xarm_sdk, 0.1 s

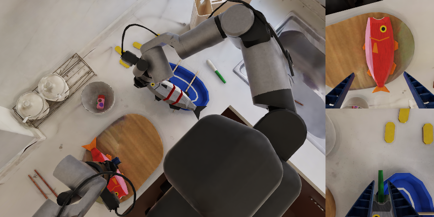R 436 -154 233, 25 6 -97, 24 -97 0, 26. L 264 201 298, 0 0 -100, 19 98 0, 99. Camera 141 30 1240, 15 -15 -98, -70 -71 0
right.set_servo_cartesian([435.6, -154.3, 233.4, -180.0, -15.1, 13.9])
right.set_gripper_position(222)
left.set_servo_cartesian([264.3, 201.5, 297.5, -180.0, 0.0, 169.2])
left.set_gripper_position(833)

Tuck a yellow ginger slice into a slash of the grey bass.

right.set_servo_cartesian([436.3, -153.8, 235.6, -179.9, -15.3, 13.9])
right.set_gripper_position(235)
left.set_servo_cartesian([264.4, 201.5, 297.4, -180.0, 0.0, 169.2])
left.set_gripper_position(832)
